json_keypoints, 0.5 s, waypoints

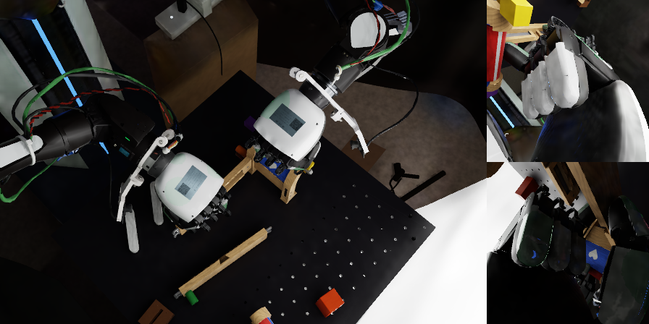R 392 -28 55, 13 50 -85, -99 1 -14, 9, tips 38 89 68, 39 54 71, 24 75 5, 40 72 -8, 55 70 -19. L 435 120 120, -34 -2 -94, 0 -100 2, 16, tips 18 -93 80, 18 -50 81, 14 -73 18, 31 -73 7, 48 -74 -3. Camera 647 -201 913, -28 30 -91, 73 68 0
{"right": {"points": [377.2, -88.1, 157.4, 407.0, -27.9, 56.9, 378.0, -27.4, 52.9], "thumb": [38.3, 88.9, 67.7], "index": [39.1, 54.5, 71.4], "middle": [23.5, 74.6, 4.7], "ring": [40.0, 72.2, -7.7], "little": [55.1, 70.5, -19.5]}, "left": {"points": [476.1, 122.1, 232.5, 435.3, 102.1, 120.0, 435.4, 138.4, 119.3], "thumb": [18.2, -93.2, 79.6], "index": [17.7, -49.5, 80.7], "middle": [14.2, -73.1, 17.6], "ring": [30.8, -73.5, 7.4], "little": [47.7, -73.6, -3.0]}}

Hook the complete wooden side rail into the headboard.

{"right": {"points": [376.7, -87.2, 149.1, 401.8, -26.7, 48.0, 382.0, -26.4, 45.3], "thumb": [38.3, 89.2, 67.8], "index": [39.1, 54.2, 71.5], "middle": [23.3, 74.6, 4.4]}, "left": {"points": [475.5, 119.7, 229.2, 434.2, 110.8, 116.4, 434.5, 130.8, 116.5], "thumb": [18.2, -93.4, 79.7], "middle": [14.2, -73.1, 17.7]}}
